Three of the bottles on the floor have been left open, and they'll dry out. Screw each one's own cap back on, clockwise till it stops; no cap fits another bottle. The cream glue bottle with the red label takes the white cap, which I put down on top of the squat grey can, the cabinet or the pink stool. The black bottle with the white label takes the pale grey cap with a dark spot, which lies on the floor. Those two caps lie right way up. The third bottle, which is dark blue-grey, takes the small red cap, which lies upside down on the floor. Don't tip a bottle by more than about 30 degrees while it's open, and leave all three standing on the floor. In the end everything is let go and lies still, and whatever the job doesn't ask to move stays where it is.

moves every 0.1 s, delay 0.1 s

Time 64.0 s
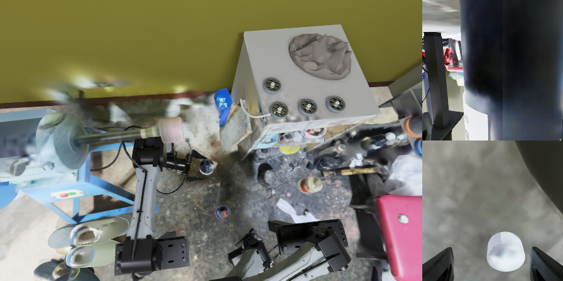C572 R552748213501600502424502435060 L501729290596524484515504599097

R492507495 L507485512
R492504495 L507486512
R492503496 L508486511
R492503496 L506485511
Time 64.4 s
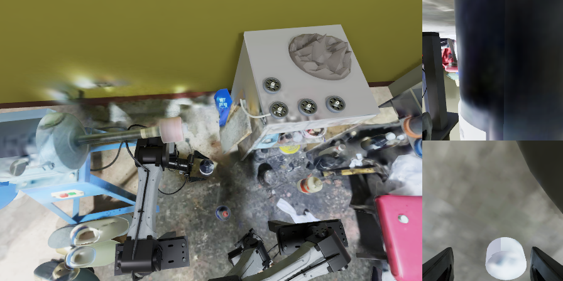C572 R552749213501600502424502435060 L504729290596524485515504599097

R492503496 L504484512
R492502496 L501484513
R494502497 L501485513
R496501498 L501485513503500500500
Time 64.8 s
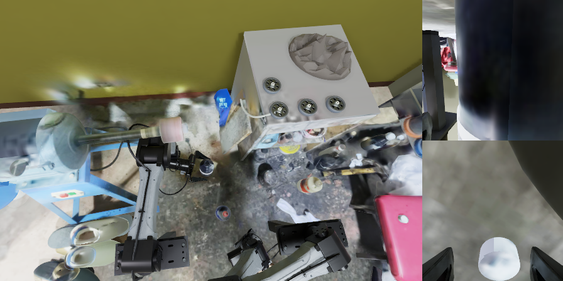C572 R551749212499600501424500435060 L505729290596524484514506599097

R498500499 L500485513503500500500
R499500500 L500487512503500500500
L500492507
L500497501
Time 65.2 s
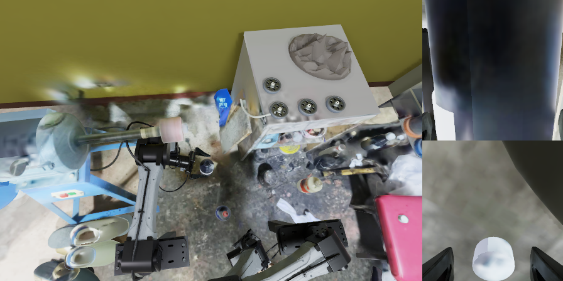C572 R550750212499600501424500435060 L505726293596525485514503599097

L500501497
L500501497
L500501498
L500501498
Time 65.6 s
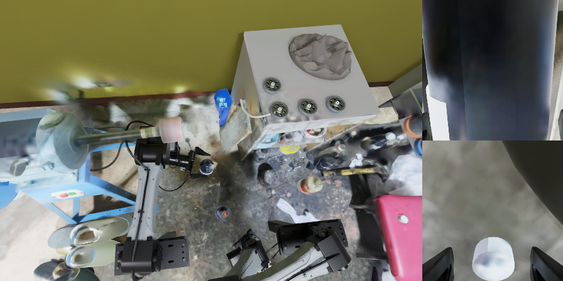C572 R550750212499600501424500435060 L505725293596524485514503599097

hold
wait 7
R500500499500500500460 L500501499500500500460
R500500500500500500460 L500501499500500500460
R500500500500500500462 L500501499500500500460
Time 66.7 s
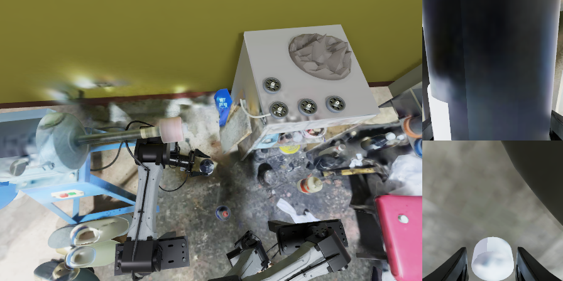C572 R550750212499600501424500435033 L505725293596524485514503599072

R500500500500500500474 L500501499500500500460
R500500500501500500474 L500501500500500500460
R500500500501500500474 L500501500500500500460
R500489500
